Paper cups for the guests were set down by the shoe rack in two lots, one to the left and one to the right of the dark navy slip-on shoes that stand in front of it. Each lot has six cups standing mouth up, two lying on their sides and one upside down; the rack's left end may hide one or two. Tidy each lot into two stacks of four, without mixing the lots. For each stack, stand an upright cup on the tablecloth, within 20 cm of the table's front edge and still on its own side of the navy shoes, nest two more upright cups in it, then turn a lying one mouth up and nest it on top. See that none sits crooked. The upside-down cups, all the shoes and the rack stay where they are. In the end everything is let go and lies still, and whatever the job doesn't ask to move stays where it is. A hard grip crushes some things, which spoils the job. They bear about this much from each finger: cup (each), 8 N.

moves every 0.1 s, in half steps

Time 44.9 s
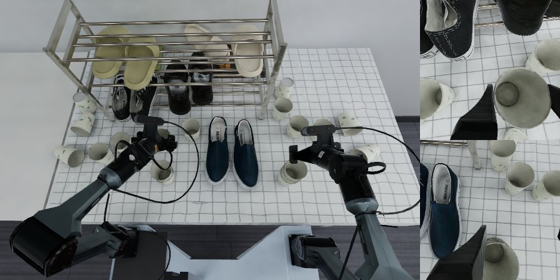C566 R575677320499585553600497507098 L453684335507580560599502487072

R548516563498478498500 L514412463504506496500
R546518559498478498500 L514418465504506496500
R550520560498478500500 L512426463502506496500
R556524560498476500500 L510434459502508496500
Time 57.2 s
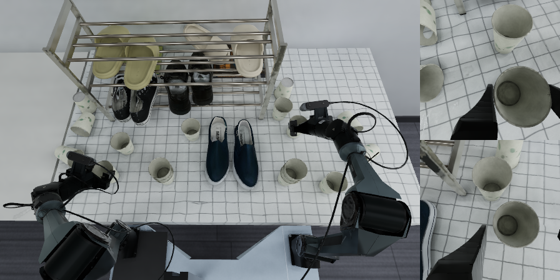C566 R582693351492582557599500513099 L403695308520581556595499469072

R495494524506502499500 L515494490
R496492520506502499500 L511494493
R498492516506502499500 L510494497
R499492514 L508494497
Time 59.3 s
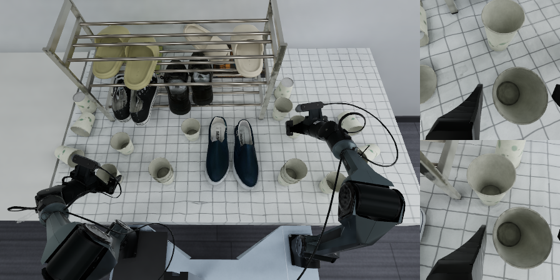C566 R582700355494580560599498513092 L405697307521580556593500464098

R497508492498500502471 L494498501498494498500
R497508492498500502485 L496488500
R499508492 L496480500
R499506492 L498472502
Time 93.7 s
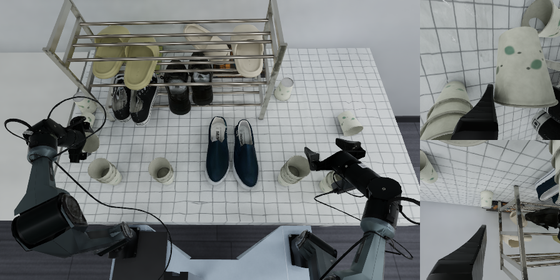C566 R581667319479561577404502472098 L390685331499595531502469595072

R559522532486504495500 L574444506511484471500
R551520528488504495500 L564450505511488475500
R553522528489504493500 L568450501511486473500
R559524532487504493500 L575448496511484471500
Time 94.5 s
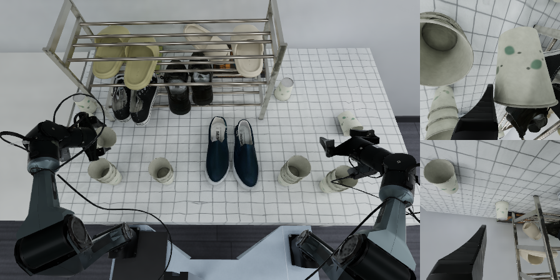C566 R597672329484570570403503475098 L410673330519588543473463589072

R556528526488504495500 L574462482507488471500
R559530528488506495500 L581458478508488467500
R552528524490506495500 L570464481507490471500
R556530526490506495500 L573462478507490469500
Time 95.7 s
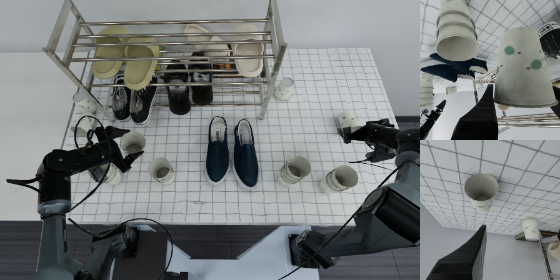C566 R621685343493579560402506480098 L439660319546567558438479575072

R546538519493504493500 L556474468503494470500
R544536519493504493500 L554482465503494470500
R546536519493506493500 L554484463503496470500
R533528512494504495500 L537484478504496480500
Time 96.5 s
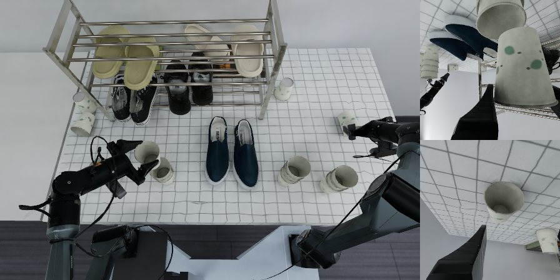C566 R631693348497582557402508482098 L451659310557556560430495571072

R520520504 L519492488503498488500
R518520504 L519490488503498488500
R518520504496502498500 L519490488503498488500
R518518504496502496500 L519492488503498488500
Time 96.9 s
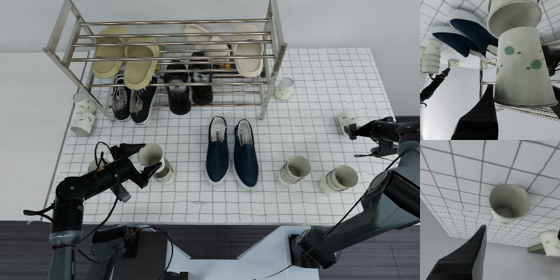C566 R633695349497583556402508483098 L453660308559553561429499570072

R516514504 L513490491503498492500
R512510501 L508488497505500494500
R508508501 L506486499
R506508499 L506488499
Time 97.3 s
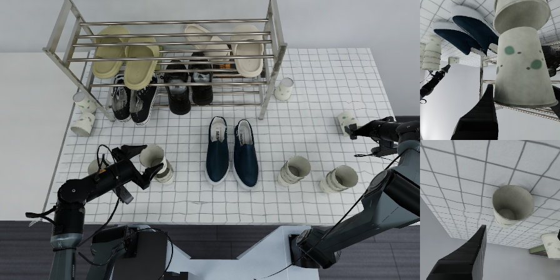C566 R634696349498583556402509482098 L454660308560552561428501569072

R506508499 L506488499
R506508499 L504488498
R504508500 L504490498
R502504500 L502492498
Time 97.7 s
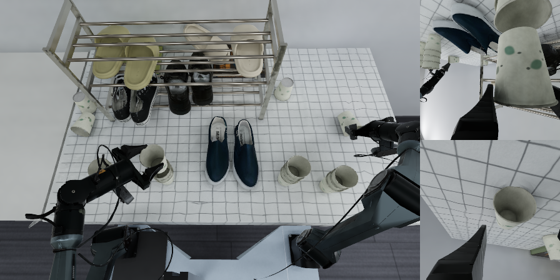C566 R634696349499583555402510483098 L454659308560550562428501569072

L502494500
hold
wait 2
R502522504 L496502500504500504500
R503544506 L492506497507500509500
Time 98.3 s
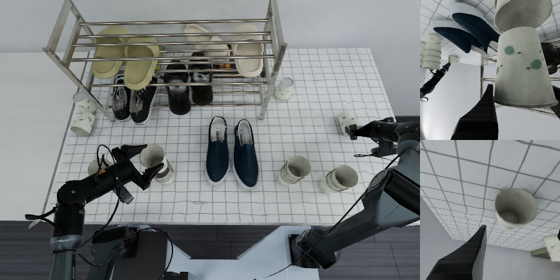C566 R635698349500584555402511484098 L455659308560550562428499570072

R505562509 L492522497507500507500
R501570510 L494538499
R497564508 L496562500
R497554506 L496576502
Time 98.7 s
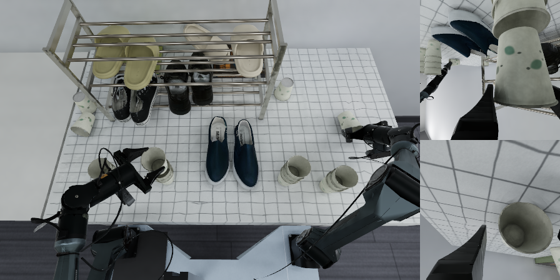C566 R637708351500584555402511484098 L455664307560549564430494571072

R496536504 L496576502
R494524501 L498570502
R492514499 L498556502
R490512499 L498546502
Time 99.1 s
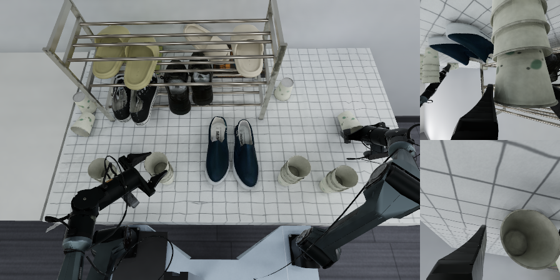C566 R638711352501583555402511484098 L454673307559548565429493570072

R490510497498500504471 L498534500
R488508497498500504471 L498528498
R488506497498500504485 L500520498494500499527
R488506497 L498516500494500499527
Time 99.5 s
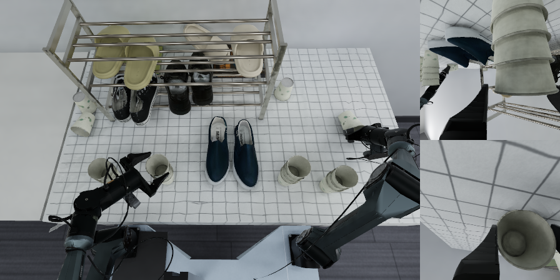C566 R637711352501583555402511485072 L454675307559547565429492570090

R490504497 L498508500492500499515
R492502497 L498502498494500499500
R491490493498498500500 L498488498494500499500
R489476489 L496478496494500499500
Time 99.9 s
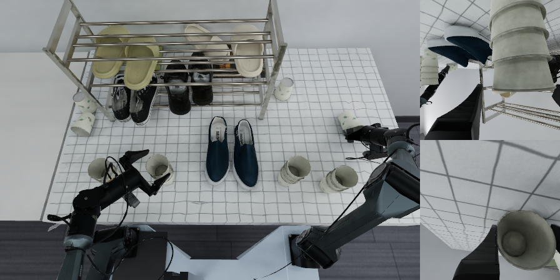C566 R637711352501584555402511485072 L454675307559548565428493569098

R486458480495488489500 L492470497494498499500
R485444474494478481500 L488466501492498499500
R481438468491470473500 L479470508492494501500
R478440465489468471500 L470476513490492503500
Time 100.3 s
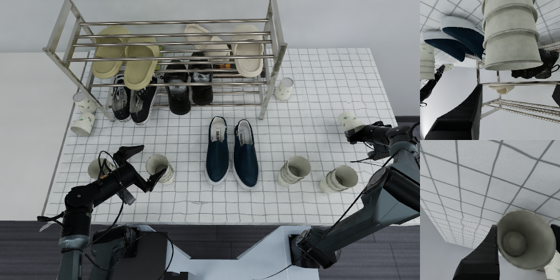C566 R634703347503585552405519474072 L451667309556549567426493567098

R476442463487464468500 L458488520487490505500
R478444463487464466500 L449498527485488506500
R478446461488464465500 L440508532483488506500
R480448462488464465500 L436514535481486506500
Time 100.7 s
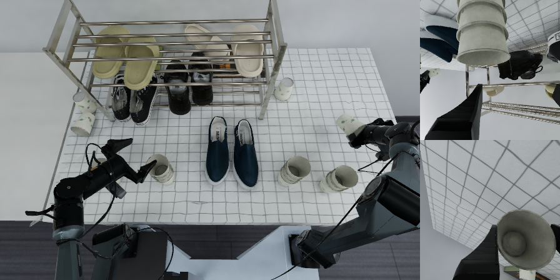C566 R630695341509588547417532455072 L443665314549553569421493562098

R480448462486464464500 L432520535481486506500
R480448464486464464500 L430522535481488506500
R480448462486464464500 L430524533481488506500
R480448462486464464500 L430526531483488506500
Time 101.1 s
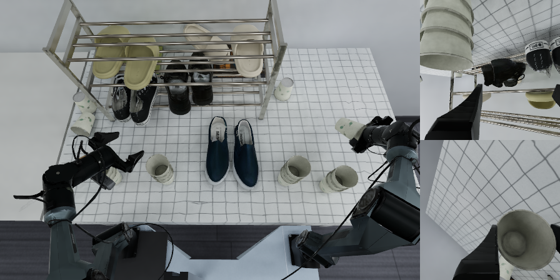C566 R627687336516589543435543437072 L432666321541560569417495555098

R480448462486464464500 L429528529483488506500
R480450462486464464500 L426528530483488506500
R480450462486464464500 L424528530485486506500
R480450462486466464500 L422530530485486506500
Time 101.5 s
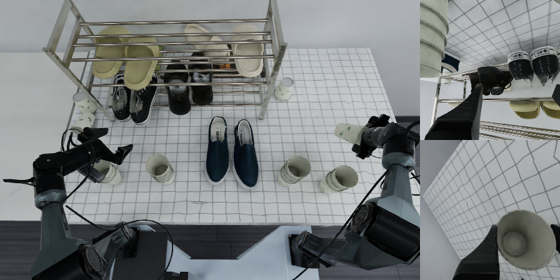C566 R623680330525588541457548423072 L421669327535566566413496550098

R480450462486466464500 L422532530485486506500
R480450462486466464500 L420532532485486508500
R482450462486466464500 L418532530485486508500
R482450462486466464500 L419532528487484507500
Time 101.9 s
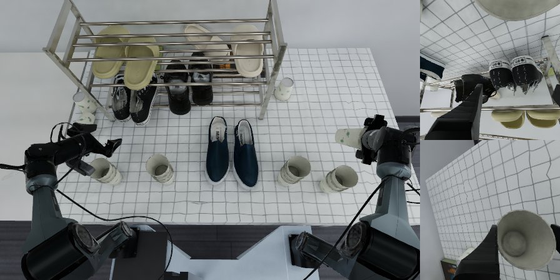C566 R619673324533585540482547414072 L409672332528571564411495544098

R482452460486466462500 L419534528487484507500
R480452460486466462500 L419536528487484505500
R480454460484466462500 L419536528487484505500
R482456460484466462500 L419538526487484505500
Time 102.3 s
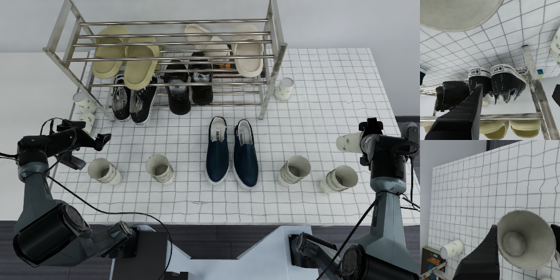C566 R615666318541581541508542410072 L397676338521575563408494538098

R482460460484466462500 L421540524487484507500
R482462460486466462500 L421542524487484507500
R480466458486468464500 L423546524487484507500
R480470458486468464500 L423548522489484505500
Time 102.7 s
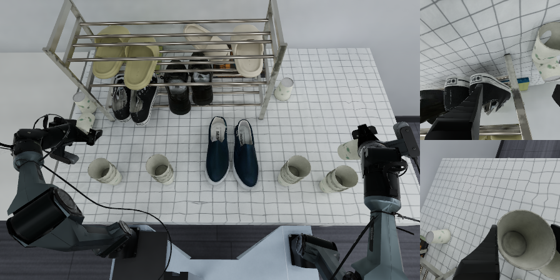C566 R612660312548576544532532411072 L386682343514578561405493531098

R481480456484468464500 L423550522489484505500
R483486456484466462500 L423550522489484505500
R491490469489478473500 L446538512491488505500
R493494471491480475500 L451536509491490505500
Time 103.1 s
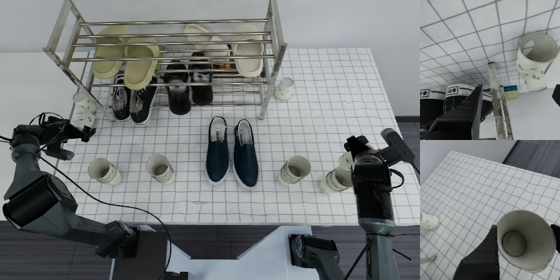C566 R608659306553571547551518416072 L377687347508581559404491525098

R493496473492480477500 L453536507492490503500
R493496471490480477500 L451536509494490503500
R496494479494486483500 L464530502494492501500
R498496484494490485500 L468526501494492501500
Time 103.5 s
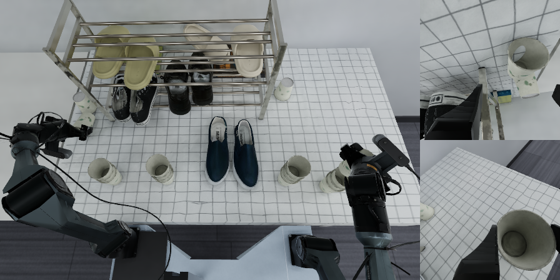C566 R607659302554568550560510421072 L372691349505582558403490522098

R500496484495490487500 L470524501494492501500
R500498484495490487500 L470524501494492503500
R499496486495490487500 L472524501496494504500
R499496488497492488500 L474524499496494502500
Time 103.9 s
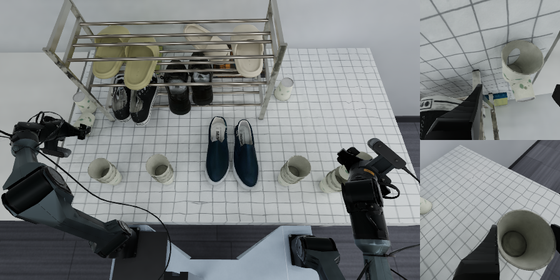C566 R606660301555566551565505424072 L369693351502582557403489520098

R499496486497492488500 L474522499496494502500
R501496486497492490500 L474522499496494502500
R501496488497494490500 L476520497496496502500
R503494492497496492500 L482518496494496501500
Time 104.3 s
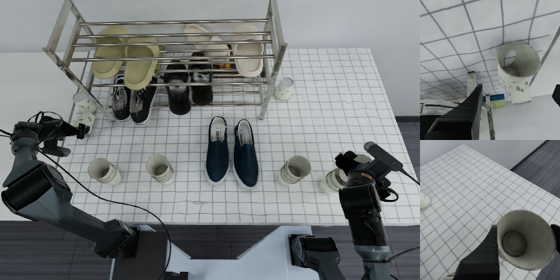C566 R605660299555565552568501427072 L367694352501582557402489519098

R505494494 L487516493494496501500
R504494496 L489514493
R504492496 L491512493
R504492496 L493512493
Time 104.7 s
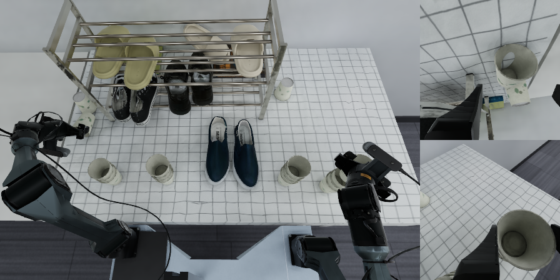C566 R605660299556564552569499427072 L366695351500583556402488518098

R504494496 L492510495
R504496498 L494506495
R502496500 L496504498
hold
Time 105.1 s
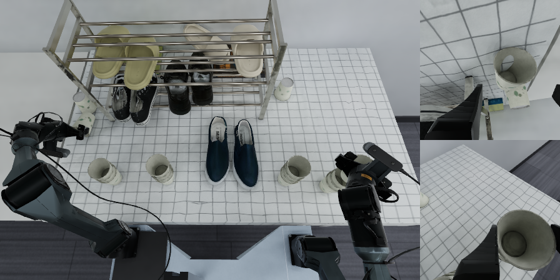C566 R605660298556564552569499427072 L365696351500584555402488517098

hold
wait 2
R500500502507500507500 L496520502
R500504502513500513500 L494538503502498498500
R498516504511500511500 L493556507
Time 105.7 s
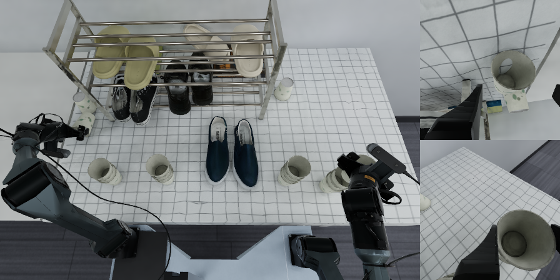C566 R606660298555564554568503427072 L364699351499584555402488516098

R495532506507498509500 L497564510
R495552506 L499558510
R498564504 L501550510
R498562504 L503534506
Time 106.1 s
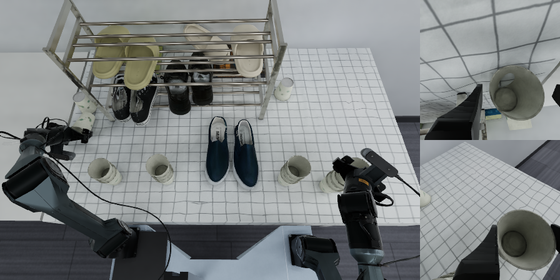C566 R606666298553565555569505428072 L362708353499583555402488516098

R498554504 L508522505
R500540504 L510512503
R498532504 L510506501
R498524504 L510504501498500498472
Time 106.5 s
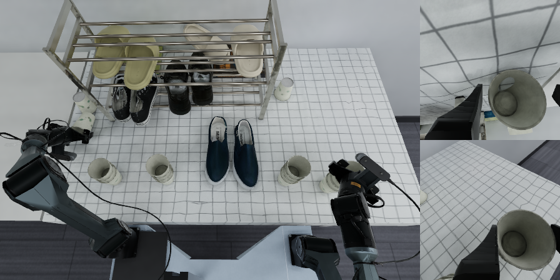C566 R606674298554564555569506427072 L362710353498583555402488515092

R498518504 L510504499498500498472
R496510504502500502527 L508502499498500498485
R496506504500500502527 L506502499
R498506502500500502515 L506500499
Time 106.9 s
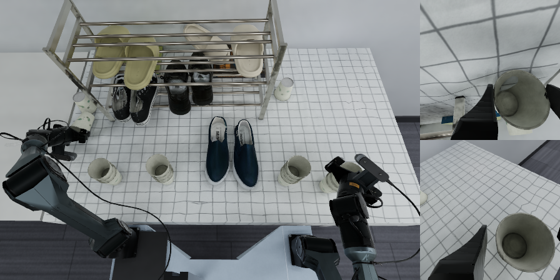C566 R606674299554563556568506427097 L362710353499583555402489514072

R498504500 L506500501
L507486495500504502500
R498502500 L509472493
R498500500 L514458485497514512500
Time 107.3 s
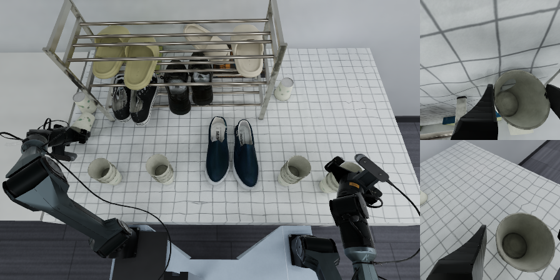C566 R606674299554563556568506427098 L363710352498584555402488515072

L516444480496522520500
R498498500 L523438476495530528500
R498496500 L525438472495534532500
R498494498 L525440472492536533500
